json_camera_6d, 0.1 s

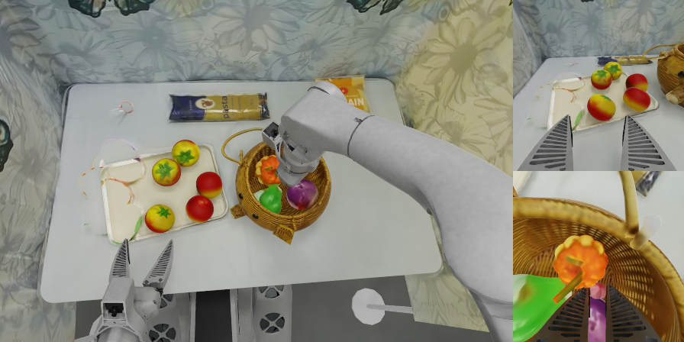R 94 14 851, 3 24 97, 71 -69 15, 27. L -245 170 717, -4 -59 81, 100 4 8, 90. Camera 829, 9 -36 -93
{"right": {"position": [0.094, 0.014, 0.851], "rotation": [-0.702, -0.686, 0.194, 0.712, -0.686, 0.149], "gripper": 0.027}, "left": {"position": [-0.245, 0.170, 0.717], "rotation": [0.075, -0.808, -0.584, 0.996, 0.036, 0.078], "gripper": 0.090}}

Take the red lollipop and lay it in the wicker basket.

{"right": {"position": [0.097, 0.014, 0.853], "rotation": [-0.703, -0.684, 0.198, 0.711, -0.689, 0.142], "gripper": 0.040}, "left": {"position": [-0.245, 0.170, 0.717], "rotation": [0.075, -0.808, -0.584, 0.996, 0.036, 0.077], "gripper": 0.091}}
